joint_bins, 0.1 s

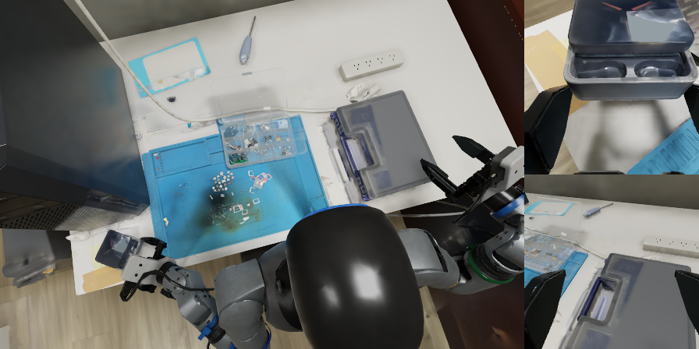R joints 17 -39 -89 -42 45 78 75, 158 -275 225, 88 39 -28, 39 -92 -6, 82. L joints 38 3 48 -49 -49 40 30, 83 385 42, 45 77 -45, 86 -52 -2, 76. Camera 78 84 709, 21 -4 -98, -20 -98 0

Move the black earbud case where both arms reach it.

129 128 128 128 128 128 128 255 141 133 128 141 134 112 89 170
